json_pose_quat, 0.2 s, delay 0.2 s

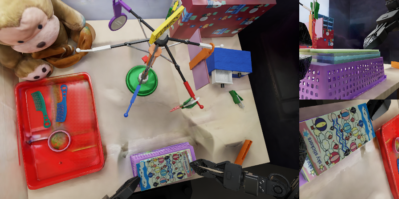R 157 -111 98, 27 69 -67, 93 -37 0, 0. L 143 105 88, 52 -85 -1, 0 1 -100, 14. Camera 325 142 731, 16 -19 -97, -15 -97 17
{"right": {"position": [0.157, -0.111, 0.098], "rotation": [0.230, -0.756, -0.513, -0.335], "gripper": 0.000}, "left": {"position": [0.143, 0.105, 0.088], "rotation": [0.192, -0.190, 0.683, -0.678], "gripper": 0.014}}

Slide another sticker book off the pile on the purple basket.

{"right": {"position": [0.156, -0.101, 0.098], "rotation": [0.230, -0.755, -0.513, -0.336]}, "left": {"rotation": [0.192, -0.191, 0.683, -0.678], "gripper": 0.013}}
